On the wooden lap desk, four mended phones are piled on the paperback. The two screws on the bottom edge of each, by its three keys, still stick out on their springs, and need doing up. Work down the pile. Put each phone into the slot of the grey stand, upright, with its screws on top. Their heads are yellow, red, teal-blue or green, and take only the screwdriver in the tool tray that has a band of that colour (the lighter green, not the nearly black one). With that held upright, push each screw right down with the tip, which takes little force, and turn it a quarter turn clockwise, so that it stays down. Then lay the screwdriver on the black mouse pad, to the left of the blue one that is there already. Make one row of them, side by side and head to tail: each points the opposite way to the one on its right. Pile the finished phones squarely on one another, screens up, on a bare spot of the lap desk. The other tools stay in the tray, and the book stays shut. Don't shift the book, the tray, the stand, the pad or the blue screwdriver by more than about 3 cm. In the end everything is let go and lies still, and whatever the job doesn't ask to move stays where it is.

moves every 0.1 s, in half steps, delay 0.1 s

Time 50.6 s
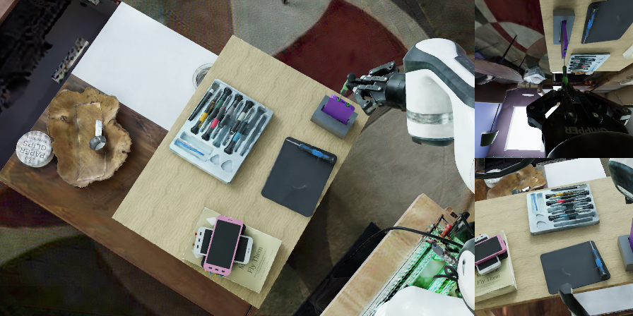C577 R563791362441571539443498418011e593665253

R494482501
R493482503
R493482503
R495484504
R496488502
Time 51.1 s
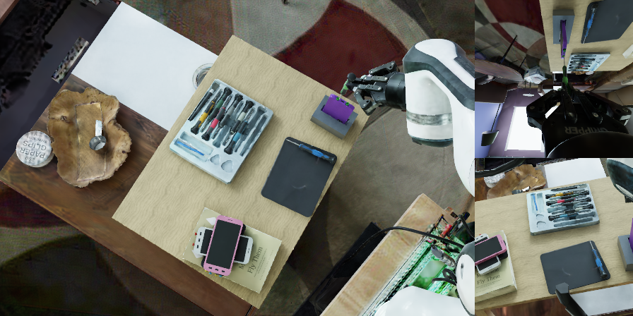C577 R563790362442571539443498418011e592665252

R499494502
hold
hold
hold
hold
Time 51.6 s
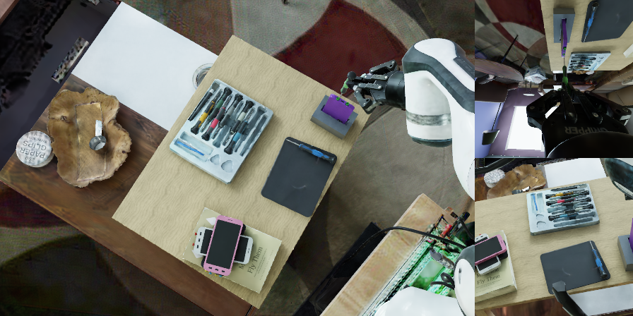C577 R563789362442571540443499418011e591664251

hold
R494500501
R497500501
hold
hold
hold
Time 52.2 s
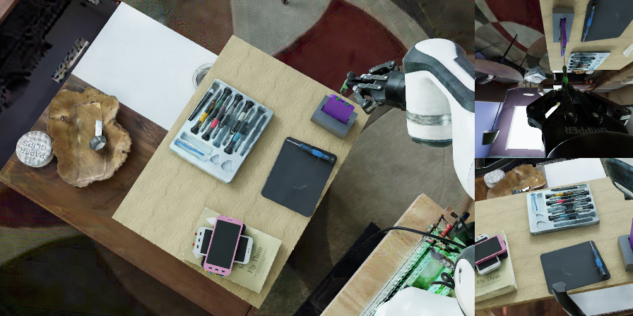C577 R563788362442571539443498418011e592664251

R501500503501492498490
R502498501501482498490
R503498502501468498490
R507498504503454499490
R511500509503448499490
R514504511503444499490
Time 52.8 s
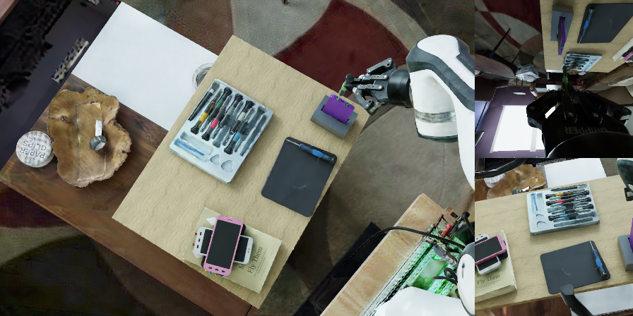C577 R562787360436571530456498410011e593665252

R513506513503444499490
R512508515502442501490
R512508515502442501490
R512506515502440501490
R513506518502440501490
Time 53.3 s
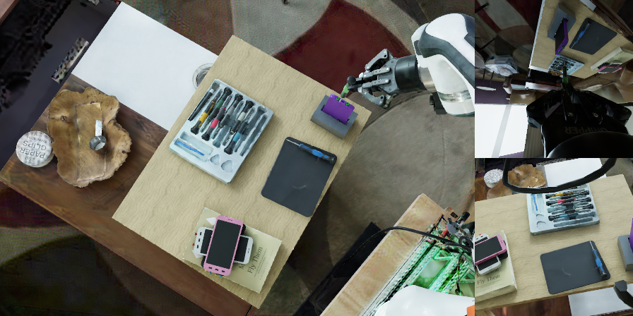C577 R563787359430571507490499401011e599668260

R513506518502442501490
R514506519502442501490
R514506519503442502490
R516506520503440502490
R513508520502440501490
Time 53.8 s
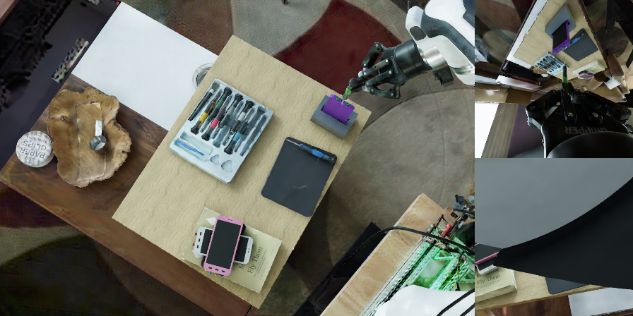C577 R564786358431570482526500403011e605674270

R512508522502440501490
R510508521502440501490
R512508522502440501490
R514508523502442501490
R513508525503442502490
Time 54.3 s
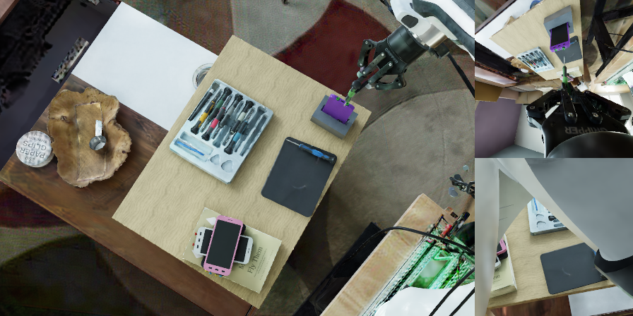C577 R565787357442570458559500419011e608682281

R514508526503442502490
R512508526503446502490
R512506526503450499490
R512508526503462499490
R510508525503472499490
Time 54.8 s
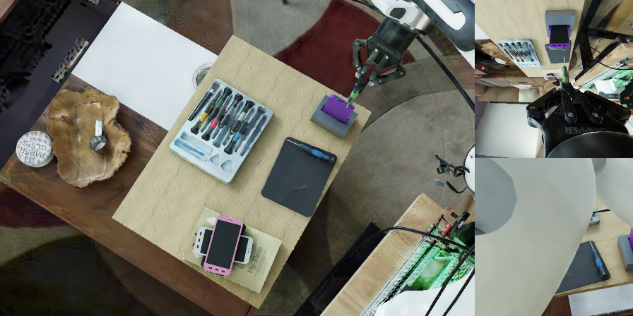C577 R566787357459570441582500443011e607690289

R510510525503482502490
R511512524503488502490
R510510521502492501490
R510506518
R508504517
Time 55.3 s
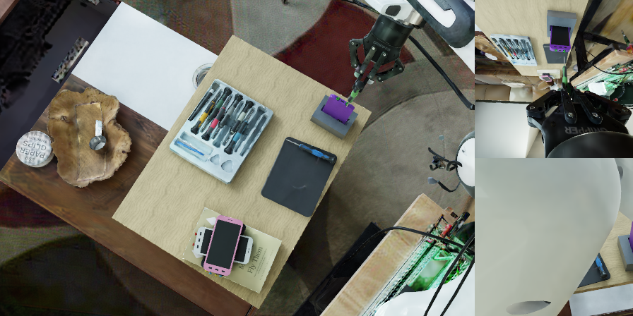C577 R567788358463569438587501450011e606694293

R507502519
R505502518
R505502515
R504502509
R501502506
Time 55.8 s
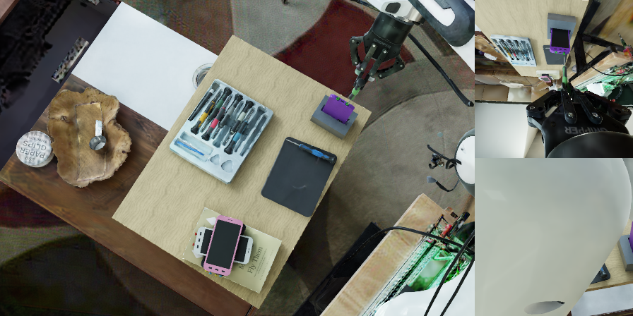C577 R567789360465570438588501452011e607696294

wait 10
R502500497
R502500497
R502500497
hold
R502502497
R500502496
R499502497
Re510496495
Re510496495
